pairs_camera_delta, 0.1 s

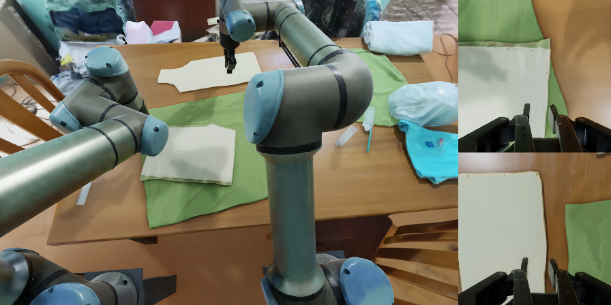R -2 -347 921, -3 45 89, 19 88 -44, 32. L -270 -52 747, -4 45 89, -100 -7 -1, 29. Camera 749, 3 -45 -89

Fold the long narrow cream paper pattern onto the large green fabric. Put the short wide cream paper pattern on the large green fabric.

R: position x=-12 y=-4 z=+5 rotation rx=-0.2 ry=-1.1 rz=-2.7 grip=+1 | L: position x=+7 y=+1 z=+12 rotation rx=-0.8 ry=+0.2 rz=+0.5 grip=-1
